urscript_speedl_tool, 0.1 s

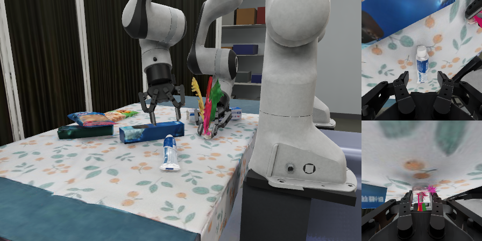R 88 257 848, -30 57 -76, 93 0 -37, 35. L -44 190 751, 16 87 -46, 98 -17 2, 60. Camera 282, 0 25 97, 100 1 0

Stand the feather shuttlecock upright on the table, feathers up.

speedl(in_tool([0.000, 0.000, 0.000, 0.00, 0.00, 0.00]), a=5) # right
rq_move(236) # right
speedl(in_tool([0.000, 0.000, 0.000, 0.00, 0.00, 0.00]), a=5) # left
rq_move(75) # left
